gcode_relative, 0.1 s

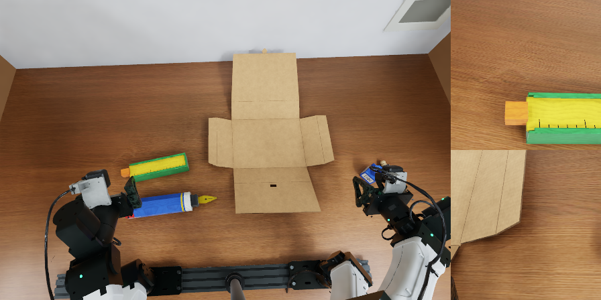R 229 -362 133, 84 12 -52, 5 -99 -15, 66. L 240 302 156, 85 10 -52, 15 -99 6, 90. Camera 68 20 797, 37 -1 -93, -4 -100 -1

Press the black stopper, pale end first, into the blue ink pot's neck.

T1 G91 G1 X-0.9 Y-23.5 Z-6.4 A-0.6 B4.2 C0.5 S51.0
T2 G91 G1 X0.3 Y8.4 Z-0.4 A0.1 B3.7 C0.9 S85.1
